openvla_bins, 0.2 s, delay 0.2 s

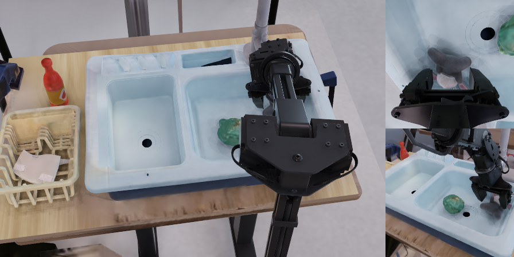R 145 -49 882, 20 36 91, -98 4 20, 55. Camera 722, 0 -60 -80

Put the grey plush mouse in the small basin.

128 127 131 131 127 129 254
